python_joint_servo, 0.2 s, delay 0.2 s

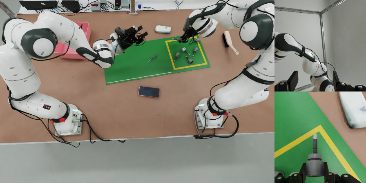R joints 6 20 4 -128 49 154 -99, 572 -383 87, 17 39 -90, 91 -40 0, 33. L joints -21 30 -21 -125 -138 85 79, 423 -46 366, 14 -83 54, -9 54 84, 64. Camera -174 26 1018, 31 -2 -95, -4 -100 1
right.servo_j([0.109, 0.348, 0.070, -2.235, 0.848, 2.686, -1.728])
right.gripper.move(0.033)
left.servo_j([-0.366, 0.524, -0.367, -2.178, -2.417, 1.476, 1.380])
left.gripper.move(0.064)

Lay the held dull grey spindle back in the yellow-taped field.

right.servo_j([0.107, 0.388, 0.077, -2.219, 0.875, 2.705, -1.757])
right.gripper.move(0.001)
